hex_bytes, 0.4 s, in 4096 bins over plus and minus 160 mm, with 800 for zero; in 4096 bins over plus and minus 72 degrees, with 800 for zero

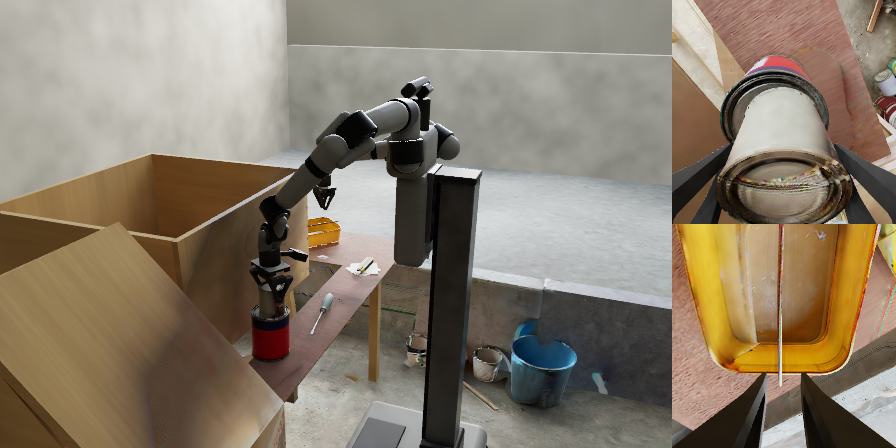R -49 772 2326, 0 100 0, -47 0 88, 25. L -172 736 1467, 2 100 -1, 60 -2 -80, 74. Camera 919, 0 34 94, 100 0 0

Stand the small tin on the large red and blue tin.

800800800800800800B518018138018037FD8004D7
